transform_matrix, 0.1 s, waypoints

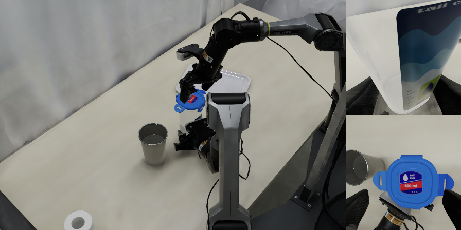R 338 26 209, 23 23 -94, 2 -97 -24, 98. L 346 26 25, 83 -39 -39, -43 -91 0, 68. Camera -183 667 964, 48 -50 -72, -73 -69 -1
right matrix: 0.972 0.019 0.235 0.338 -0.037 -0.972 0.233 0.026 0.233 -0.236 -0.944 0.209; gripper: 0.098
left matrix: 0.353 -0.425 0.833 0.346 -0.166 -0.905 -0.391 0.026 0.921 0.000 -0.390 0.025; gripper: 0.068

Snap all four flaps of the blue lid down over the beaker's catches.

right matrix: 0.970 0.019 0.243 0.337 -0.026 -0.983 0.180 0.026 0.242 -0.181 -0.953 0.199; gripper: 0.099
left matrix: 0.355 -0.424 0.833 0.347 -0.163 -0.906 -0.391 0.026 0.920 0.003 -0.391 0.025; gripper: 0.027
